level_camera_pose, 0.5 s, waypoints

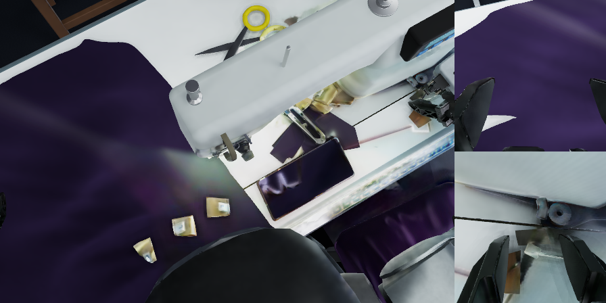R 348 712 278, -36 79 49, 81 0 59, 43. L -368 616 76, -10 61 78, 99 -4 15, 82. Camera 723, 0 97 24, 100 0 0
R587678319464579549581500559043 L408654269490561578599496515082

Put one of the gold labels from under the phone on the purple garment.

R587678319464580548581501559000
